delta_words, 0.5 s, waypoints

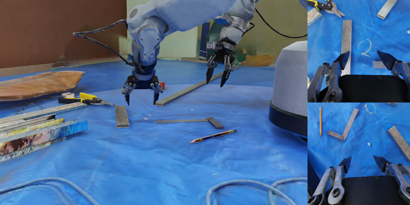R 223 165 1008, -32 93 -21, -54 0 84, 70. L -41 212 885, -9 82 56, 99 0 15, 81. Camera 266, 0 23 97, 100 0 0

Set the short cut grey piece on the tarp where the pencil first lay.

R left 1 away 1 tipaway 0 close 1 L left 37 up 25 near 35 tipaway 0 close 1
